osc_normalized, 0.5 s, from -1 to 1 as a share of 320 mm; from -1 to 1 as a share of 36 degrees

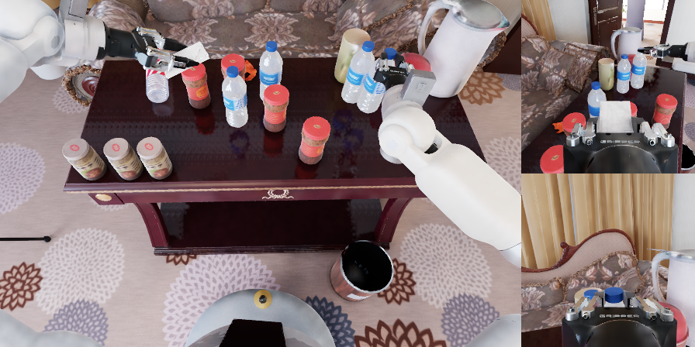R 741 -285 224, 98 -8 -17, -10 -99 -7, 30. L 629 181 289, 42 -75 -52, -87 -49 0, 50. Camera 74 -1 764, 49 3 -87, 5 -100 0

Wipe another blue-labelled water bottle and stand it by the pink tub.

[0.005, -0.005, -0.056, 0.000, 0.007, -0.001, 1.00, 0.015, 0.018, 0.026, 0.000, 0.000, 0.000, 0.87]
